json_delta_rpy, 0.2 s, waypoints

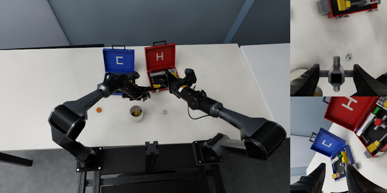R 307 -97 213, 75 46 -47, -28 -43 -86, 33. L 271 7 118, 9 -53 -84, -9 -84 53, 52. Camera -153 26 922, 47 -3 -88, -5 -100 0

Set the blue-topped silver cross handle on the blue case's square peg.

{"right": {"position": {"x": -6.0, "y": 48.1, "z": -18.6}, "rotation": {"roll": 12.1, "pitch": 26.2, "yaw": 2.9}}, "left": {"position": {"x": 6.0, "y": 28.0, "z": 29.7}, "rotation": {"roll": -17.4, "pitch": 14.2, "yaw": 14.8}, "grip": 0.36}}
